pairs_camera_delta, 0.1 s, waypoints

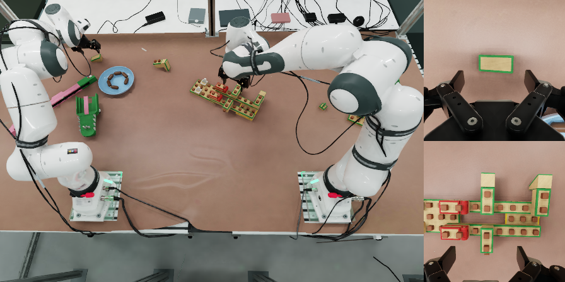R 102 -258 1130, 2 41 91, 88 43 -22, 88. L -699 -512 1374, -2 18 98, 99 -10 3, 87. Camera 1087, -2 -42 -91

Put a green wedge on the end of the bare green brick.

R: position x=+0 y=+0 z=+0 rotation rx=-0.2 ry=+0.1 rz=-0.1 grip=+1 | L: position x=+0 y=+7 z=+42 rotation rx=+0.1 ry=+0.6 rz=+0.2 grip=+1
